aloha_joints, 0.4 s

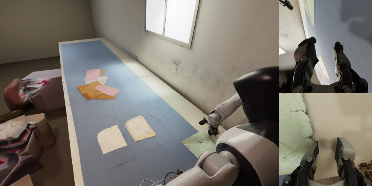R joints 32 -70 -78 -98 65 25 21, 372 -306 17, 2 -19 -98, 5 -98 19, 35. L joints 94 -4 -29 -119 150 29 -4, 190 196 65, 45 -77 -45, -22 39 -89, 33. Camera -166 680 1077, 76 -35 -55, -42 -91 0
[1.645, -0.073, -0.505, -2.080, 2.624, 0.500, -0.068, 0.27, 0.555, -1.221, -1.356, -1.717, 1.131, 0.444, 0.373, 0.29]

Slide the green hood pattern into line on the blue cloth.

[1.645, -0.073, -0.505, -2.080, 2.624, 0.500, -0.068, 0.28, 0.558, -1.229, -1.357, -1.755, 1.132, 0.476, 0.339, 0.30]
